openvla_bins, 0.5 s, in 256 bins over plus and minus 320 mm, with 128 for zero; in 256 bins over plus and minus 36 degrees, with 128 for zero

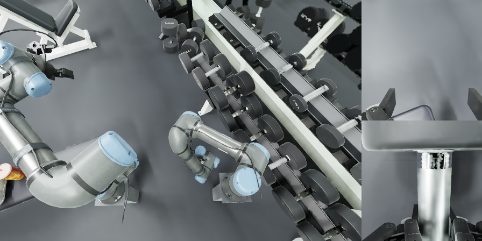R 145 365 1538, 0 48 88, 30 -84 45, 33. L -568 -208 848, -1 1 100, 100 -6 1, 87. Camera 1574, 0 -47 -88

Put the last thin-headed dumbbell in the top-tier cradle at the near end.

128 127 127 128 128 128 0 128 128 128 128 128 128 255
